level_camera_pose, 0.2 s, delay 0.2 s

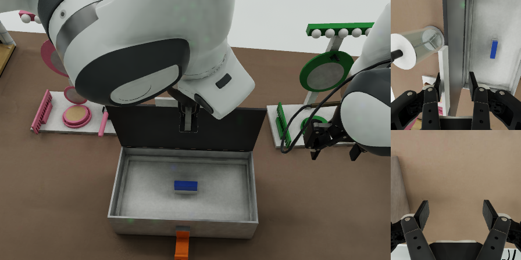R 284 568 355, 0 100 -1, 100 0 -3, 76. L -5 461 382, -1 95 31, -3 31 -95, 40. Camera 733, 1 81 59, 100 -1 0
R571642339500600499600500497076 L499615346499595531497531405040

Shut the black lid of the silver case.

R571642339500600500600500497075 L496623328502583555497555417040
